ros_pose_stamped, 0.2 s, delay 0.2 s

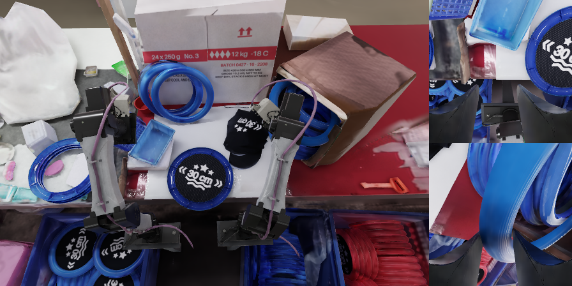R 304 -337 293, 57 -23 -79, 50 -67 56, 34. L 271 233 312, 47 0 -88, 0 -100 0, 45. Camera -122 -49 995, 48 -2 -88, -3 -100 1
right_pose: {position: {x: 0.3042, y: -0.3371, z: 0.2929}, orientation: {x: 0.881, y: 0.343, z: 0.240, w: 0.222}}
right_gripper: {position: 0.0342}
left_pose: {position: {x: 0.2714, y: 0.2330, z: 0.3119}, orientation: {x: -0.970, y: 0.001, z: -0.245, w: 0.000}}
left_gripper: {position: 0.0450}

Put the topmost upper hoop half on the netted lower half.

right_pose: {position: {x: 0.2690, y: -0.2955, z: 0.2884}, orientation: {x: 0.864, y: 0.362, z: 0.260, w: 0.235}}
right_gripper: {position: 0.0000}
left_pose: {position: {x: 0.2671, y: 0.2309, z: 0.3094}, orientation: {x: -0.969, y: -0.005, z: -0.246, w: -0.003}}
left_gripper: {position: 0.0444}
